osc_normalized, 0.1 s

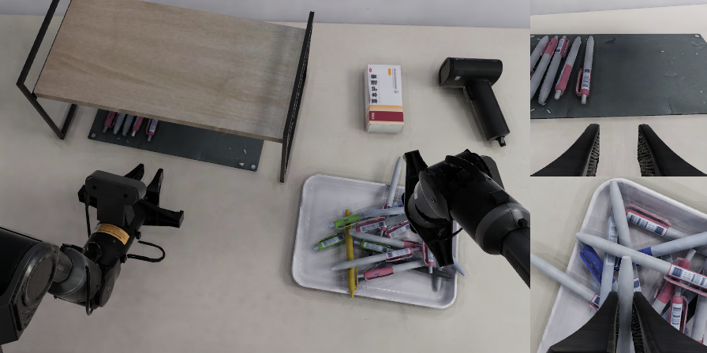R 344 -220 85, 19 -7 -98, -95 -28 -16, 9. L 399 205 55, 89 -20 -40, -22 -98 0, 26. Camera 81 0 877, 37 2 -93, 5 -100 0

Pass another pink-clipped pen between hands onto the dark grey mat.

[-0.035, 0.055, 0.024, 0.030, 0.004, 0.114, 1.00, -0.096, -0.122, 0.031, -0.001, -0.002, -0.068, 0.46]
